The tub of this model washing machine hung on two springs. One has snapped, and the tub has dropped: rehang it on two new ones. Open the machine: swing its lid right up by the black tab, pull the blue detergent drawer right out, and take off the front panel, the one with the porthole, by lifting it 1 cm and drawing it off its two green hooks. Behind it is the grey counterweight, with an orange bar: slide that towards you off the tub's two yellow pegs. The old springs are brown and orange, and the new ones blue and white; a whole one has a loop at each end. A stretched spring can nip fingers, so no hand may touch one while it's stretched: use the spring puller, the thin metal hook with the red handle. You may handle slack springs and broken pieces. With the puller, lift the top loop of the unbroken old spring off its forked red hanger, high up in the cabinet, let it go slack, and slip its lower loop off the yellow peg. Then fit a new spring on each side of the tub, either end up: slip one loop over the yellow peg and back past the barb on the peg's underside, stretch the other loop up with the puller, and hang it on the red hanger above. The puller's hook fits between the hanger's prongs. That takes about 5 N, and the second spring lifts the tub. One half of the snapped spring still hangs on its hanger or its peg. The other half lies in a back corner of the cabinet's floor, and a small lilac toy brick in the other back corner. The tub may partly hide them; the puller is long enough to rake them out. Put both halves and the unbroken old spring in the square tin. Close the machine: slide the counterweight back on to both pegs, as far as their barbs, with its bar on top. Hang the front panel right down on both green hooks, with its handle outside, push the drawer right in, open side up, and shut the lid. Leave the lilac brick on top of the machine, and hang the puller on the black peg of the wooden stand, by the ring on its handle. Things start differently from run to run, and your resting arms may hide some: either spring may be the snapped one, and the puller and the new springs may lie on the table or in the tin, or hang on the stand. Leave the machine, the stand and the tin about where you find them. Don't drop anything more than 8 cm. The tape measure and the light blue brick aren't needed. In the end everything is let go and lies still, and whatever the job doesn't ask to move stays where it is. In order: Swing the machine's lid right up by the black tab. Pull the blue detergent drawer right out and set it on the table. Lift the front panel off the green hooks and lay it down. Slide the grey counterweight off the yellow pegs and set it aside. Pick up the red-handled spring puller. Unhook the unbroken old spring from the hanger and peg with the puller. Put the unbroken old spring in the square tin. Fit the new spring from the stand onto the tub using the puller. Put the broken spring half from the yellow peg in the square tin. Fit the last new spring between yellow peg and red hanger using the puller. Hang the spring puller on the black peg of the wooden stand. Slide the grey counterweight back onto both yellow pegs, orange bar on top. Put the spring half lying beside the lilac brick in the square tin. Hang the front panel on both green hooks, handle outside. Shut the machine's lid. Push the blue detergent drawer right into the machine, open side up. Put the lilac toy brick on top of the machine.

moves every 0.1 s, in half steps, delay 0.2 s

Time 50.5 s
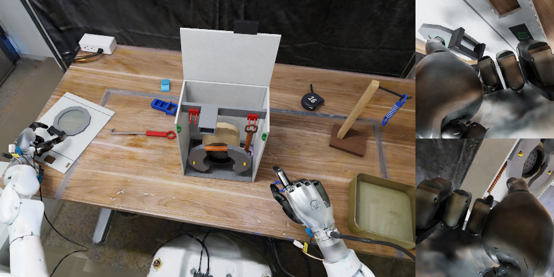C557 R541674330450545574500585447037e579651189 L366711389532570564411500545072e414665252

R387496532504502497500 L596478495493540533494
R403496554504500497500 L627496511488548532494
R417500572501498496500 L627502514488546530500
R449498572501496494500 L626504517488544528495
R470496559501496496500e505526564 L628502516487544526500
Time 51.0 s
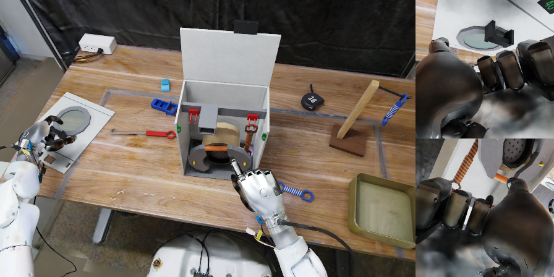C557 R516675339455548575504585448037e567659195 L384704387531580551429483569060e410663244

R489498534 L628500518486542526500
R494500513 L628498522486542528500
L631494524487540526494
L630494522487540526494
L632492522486538526495
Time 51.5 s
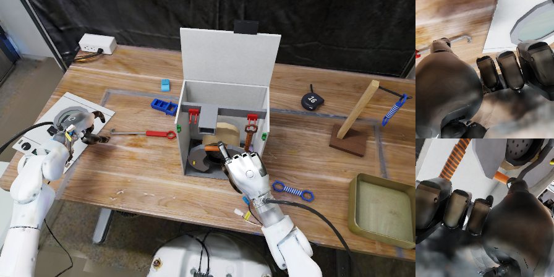C557 R511675349455548575507586449037e566664205 L414706390525593528463482591054e405660251

L634490522486538526500
L636486521486536526500
L632486520484534529500
L609486517487526522495
L587484518492520515495
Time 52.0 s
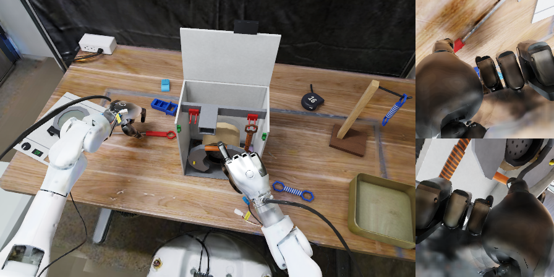C557 R511675349455549575507586449037e566664206 L445707393507599508496493600046e406658269

L546490512497510508500
L519492505
L500496502
hold
hold
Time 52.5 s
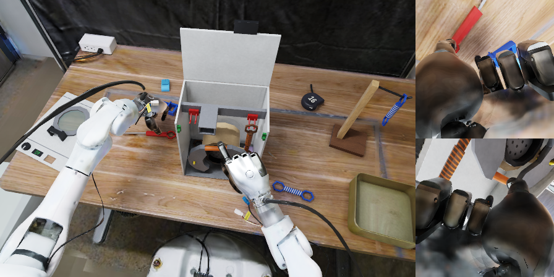C557 R511675349455549575507585449037e566664206 L459706395498600502508498600041e411656280

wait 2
R493506509 L498518500
R489512520 L498540498
R484516529500498502500 L497556492496498501500
R480516531 L501560490
R480516531 L501550494
R480514529500498500500 L501544496
R488506518 L501526496
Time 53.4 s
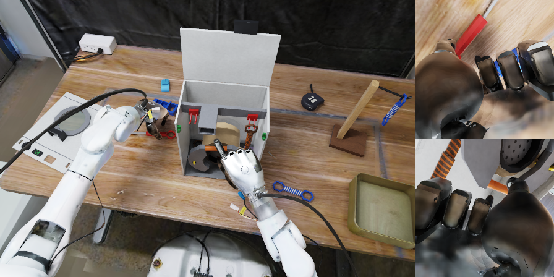C557 R508679354454549574507585448037e565666211 L458714395497600502507498600041e412657279

R495500507 L501512496
hold
hold
R498498500502500500462 L502502500500500500460
R498498500502500500462 L502502500500500500460
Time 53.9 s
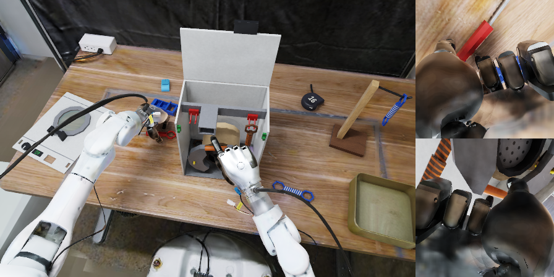C557 R506681357453549574507585448037e564667215 L458718395497600501507499600041e413657279

R500500500500500500490 L502502500500500500488
R500500500500500500490 L502502500500500500488
R500500500500500500490 L502502500500500500488
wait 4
R497498482 L500484498
R497498466 L500466498
R495498452 L500440502
